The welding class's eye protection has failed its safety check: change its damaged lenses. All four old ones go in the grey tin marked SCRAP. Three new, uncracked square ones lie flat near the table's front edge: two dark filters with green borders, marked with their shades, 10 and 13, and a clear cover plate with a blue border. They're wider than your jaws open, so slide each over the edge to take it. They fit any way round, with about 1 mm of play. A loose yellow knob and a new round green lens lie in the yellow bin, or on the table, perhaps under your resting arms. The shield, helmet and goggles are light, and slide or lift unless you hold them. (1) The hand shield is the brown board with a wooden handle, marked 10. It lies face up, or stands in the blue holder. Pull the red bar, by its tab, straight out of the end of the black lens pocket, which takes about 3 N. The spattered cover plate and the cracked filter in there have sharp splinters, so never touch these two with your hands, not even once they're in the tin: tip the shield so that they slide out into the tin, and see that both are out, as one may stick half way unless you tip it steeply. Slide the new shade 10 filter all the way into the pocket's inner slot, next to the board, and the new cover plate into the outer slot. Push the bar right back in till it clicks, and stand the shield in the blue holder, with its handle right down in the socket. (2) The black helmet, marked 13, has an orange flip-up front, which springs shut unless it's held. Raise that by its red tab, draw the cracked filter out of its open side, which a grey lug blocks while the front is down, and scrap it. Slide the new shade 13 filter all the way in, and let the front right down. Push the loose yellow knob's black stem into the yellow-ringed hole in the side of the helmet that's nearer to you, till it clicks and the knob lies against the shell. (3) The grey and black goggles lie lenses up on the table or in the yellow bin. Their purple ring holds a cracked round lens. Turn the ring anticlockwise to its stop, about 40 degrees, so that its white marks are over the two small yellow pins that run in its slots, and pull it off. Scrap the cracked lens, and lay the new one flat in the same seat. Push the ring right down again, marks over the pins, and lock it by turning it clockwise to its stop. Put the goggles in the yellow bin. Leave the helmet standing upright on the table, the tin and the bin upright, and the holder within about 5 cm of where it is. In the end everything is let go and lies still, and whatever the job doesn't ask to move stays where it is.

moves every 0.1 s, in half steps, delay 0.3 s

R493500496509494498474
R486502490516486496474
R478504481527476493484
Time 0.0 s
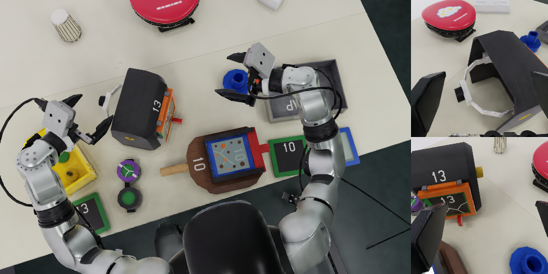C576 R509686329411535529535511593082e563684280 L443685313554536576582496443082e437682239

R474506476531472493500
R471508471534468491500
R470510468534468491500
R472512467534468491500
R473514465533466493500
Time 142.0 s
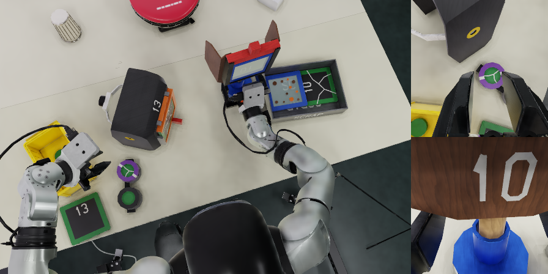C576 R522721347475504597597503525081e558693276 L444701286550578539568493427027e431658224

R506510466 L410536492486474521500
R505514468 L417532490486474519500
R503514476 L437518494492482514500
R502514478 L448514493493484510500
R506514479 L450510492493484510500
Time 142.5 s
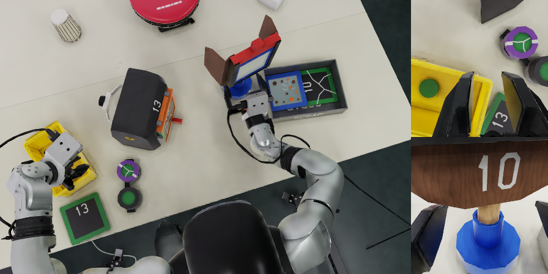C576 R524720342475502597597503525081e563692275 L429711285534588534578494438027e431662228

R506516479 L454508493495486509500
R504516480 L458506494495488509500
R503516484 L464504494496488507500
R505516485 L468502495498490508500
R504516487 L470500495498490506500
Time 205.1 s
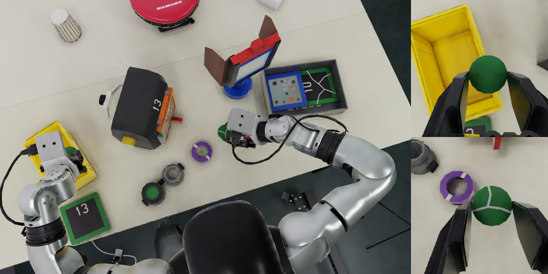C576 R513718305429568519525499597036e577665273 L422708291483581556596501528036e433676229

R575482543495532496490 L559516492496530501490
R574482545497530495490 L555516489496528501490
R575486551499532496490 L558518488496530501490
R575494557499536496490 L563522483494532500490e499494489
R568498553501534496490 L557520483496530501490e497490491
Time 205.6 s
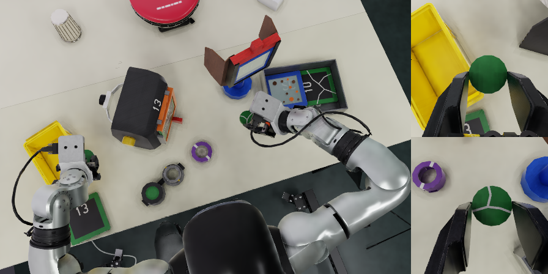C576 R528713313436571531545501589036e580660269 L432710289491582556600506507036e432675227

R568510551499536496490 L561518485496530499490
R566522551497536495490 L569518485497532497490
R562526543495534496490 L558514488499526498490
R564538538493534496490 L558512486499528498490
R566548536491536495490 L563512485499530498490e500500506
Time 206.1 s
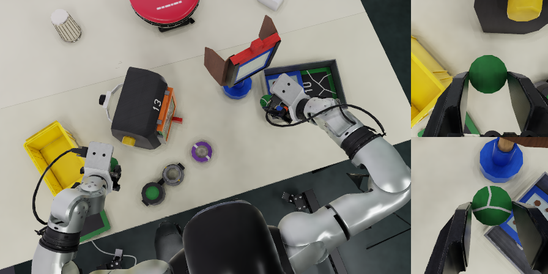C576 R540713324447572544563499578036e581659268 L446714285505585553598505483036e432674225

R558548530491532495490e494534513 L556510487499528498490e500496508
R542528519493522496490e498524506 L562510493499530496490
R526504512499512496490 L572512496500534494490
R516490511503504497490 L554508499501526496490
R513498504 L551514498499528498490
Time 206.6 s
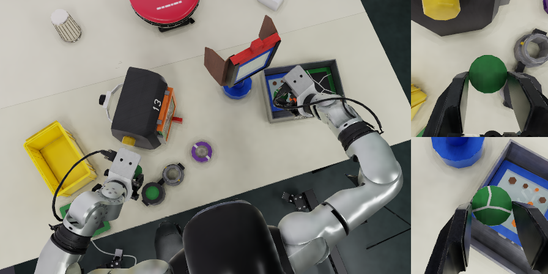C576 R550722330458577549578503563036e579664271 L459717281518586548592502461036e432676227

R513498504 L551514505499528498490e507508531
R513498504 L550514506499526496490e507504531
R512500503 L538518505499520498490
R508500502 L536522504499518498490
R506500502 L533518508499518498490
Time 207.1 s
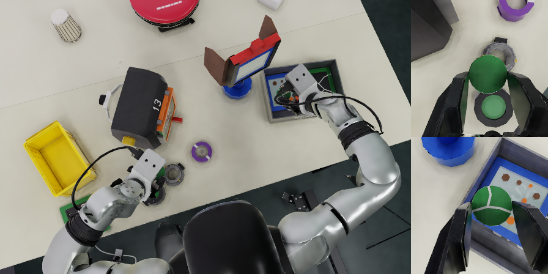C576 R552722331460577550579502561036e579665271 L473719281532585542581498441036e434679233

L521514508500512500490
L508516507
L503516505
L500516506
L502516507
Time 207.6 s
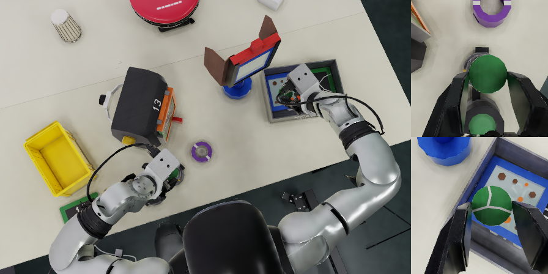C576 R553722332461577550580501560036e579665271 L480723280539585536572496431036e436681237

L502518507e501500498
L500518506e501500498
L501510504
L500502508
L500500506
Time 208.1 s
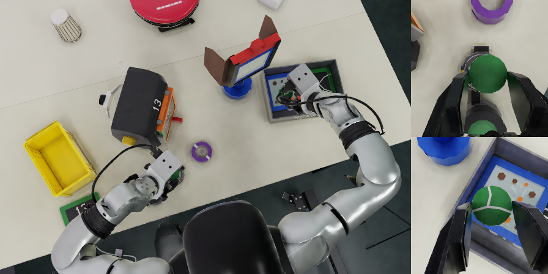C576 R553722332461577550580501560036e579665271 L480727280539585535572496431036e436682237

L500500506
L500500506
L500498506
L501498504
hold
hold
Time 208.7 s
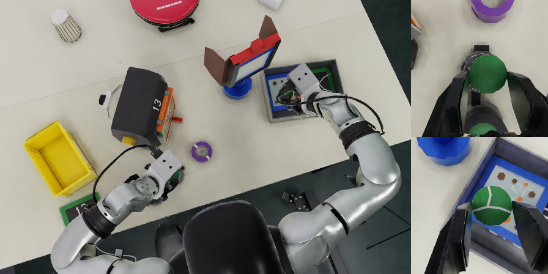C576 R553722332461577550580501560036e579665271 L480728281539585535572496431036e436682237

hold
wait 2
R501510498 L498504499
R501522498 L498508499
R502534501 L496510499
R500538500 L496512499
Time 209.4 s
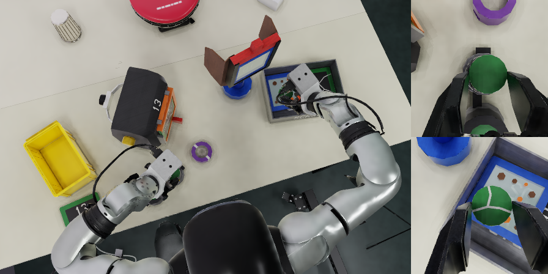C576 R553722331461577550580501560036e579665271 L480728281539585536572496431036e436682237

R500530500 L496510499
R500524500 L496510501
R498522499 L498508499
R501522498 L496510499
R499520498 L499510498
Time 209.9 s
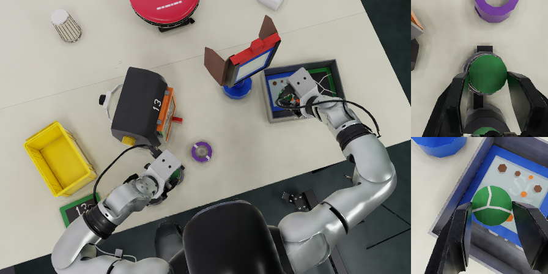C576 R554728331461577551580501560036e578668272 L480729282539584536572496431036e436683236

R499520498 L499510498
R497518497 L499508498
R498512499 L501508498
R496506499 L501510498
R497504497 L501508498
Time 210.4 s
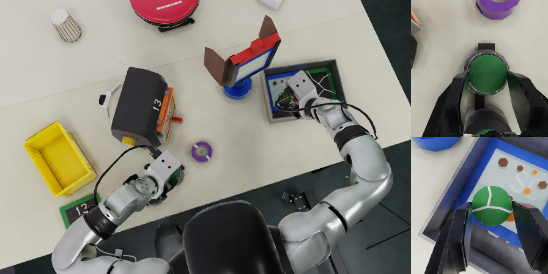C576 R554732331461577551580501560036e578671272 L479731282539585536572496431036e436683235

R495504496 L501506498
R495504496 L499506496
R497504497 L499506496
R496502499 L499506496
L499506496
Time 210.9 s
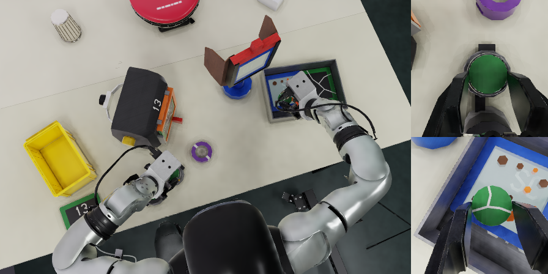C576 R554732331462577551580501560036e578671272 L480732282539584537572497431036e436683235

L499506496
L499506496
L499506496
R498500499501500498514 L499504498
R500498500501500498511 L500502500
R500498500499500498509 L500500500500500500514
R504498501 L499500498500500500513
R504494501 L499500498500500500512
R502488499
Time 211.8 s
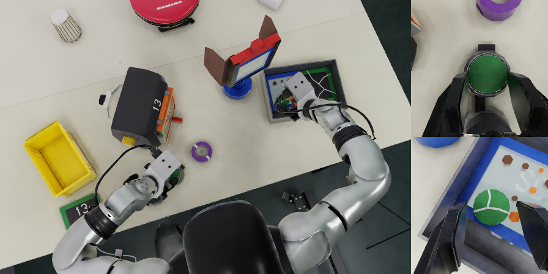C576 R553733331461577550580501560046e578671272 L480732282539584537572496431036e436683235

R502468501 L501482498
R500452500 L501468498
R494444498503496505500 L495460490
R489446495502490507500 L488460484
R480452490505478510524 L470476466501502498524
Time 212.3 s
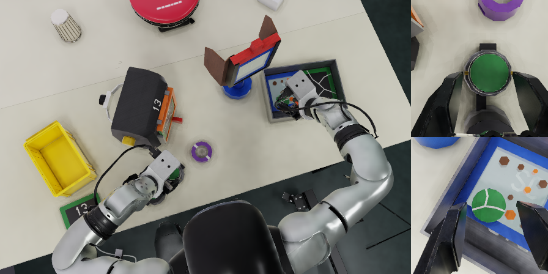C576 R554730331463578550580500560046e578669272 L479731282539584538573497431048e436683235

R471458485509468511524 L462490453503502497524
R463466477511460512515 L453498447505502497514
R456472472509456511500 L457494454509504497500
R446478465507454512500 L476492476509504497500
R440484462505456512500 L494490498509504497500
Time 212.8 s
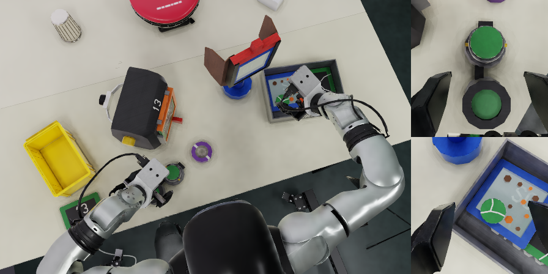C576 R552720329452574547571502570069e580664270 L472727275539585536574495433071e432676227

R436492456502456513500 L507490510507504498500
R431496452502456515500
R428502448500458515500
R425504444500458515500
R447502459499470510500
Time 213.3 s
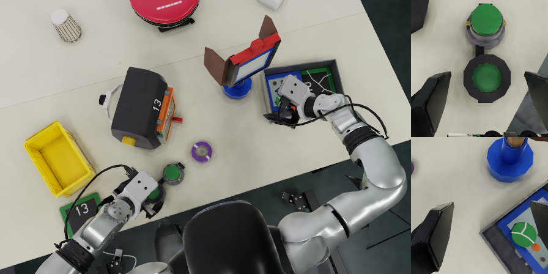C576 R540716322433567531545504589070e580664269 L468726270541582539573497432072e431668219

R447506459499470510500
R445508455497468510500
R451508461497472510500
R454512457498470508500
R447516453498464508500
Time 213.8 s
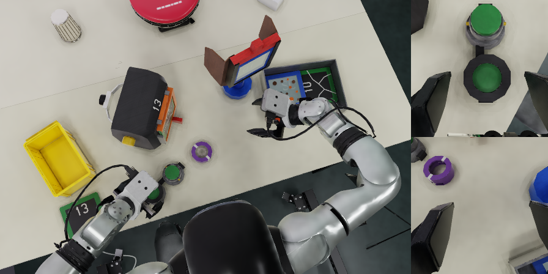C576 R527717313421560512521507597070e579667271 L468726270540583539573497431072e431668219

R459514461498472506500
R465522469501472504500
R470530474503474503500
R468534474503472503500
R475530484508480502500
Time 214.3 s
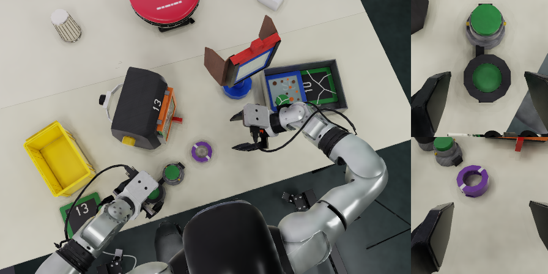C576 R517720304417556493498510599070e576672274 L468726270540583539573497431072e431668219

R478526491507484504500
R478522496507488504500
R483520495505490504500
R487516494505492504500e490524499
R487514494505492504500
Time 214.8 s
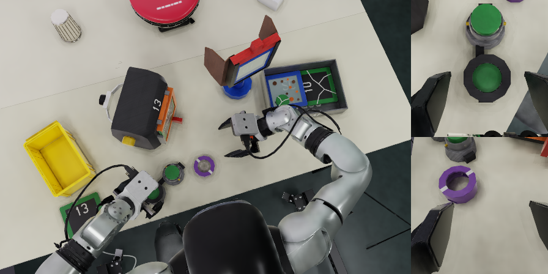C576 R511727300418554482483506598070e571678276 L468726270540583539572497431072e431668219

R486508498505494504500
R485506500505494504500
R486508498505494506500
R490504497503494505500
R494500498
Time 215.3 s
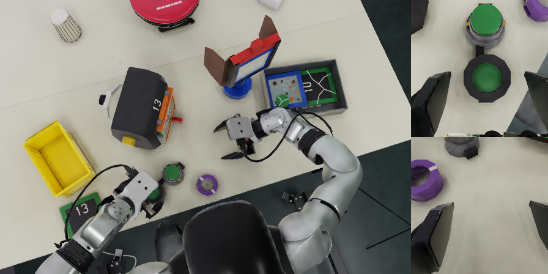C576 R508731299418554480478502597070e569683277 L468726270540583539572497431072e431668219

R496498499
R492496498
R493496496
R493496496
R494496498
